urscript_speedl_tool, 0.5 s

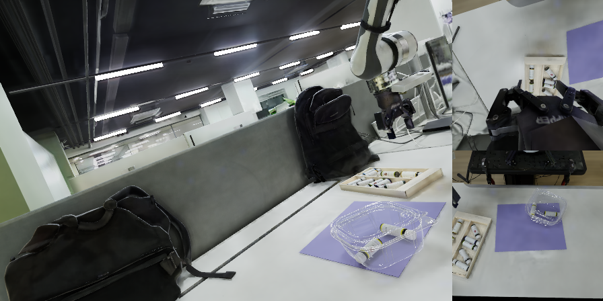R 558 221 843, 3 100 2, -95 3 -30, 88. Camera 393, -2 6 100, 93 37 0

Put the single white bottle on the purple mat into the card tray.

speedl(in_tool([0.001, 0.001, 0.001, 0.00, 0.00, 0.00]), a=5)
rq_move(0)
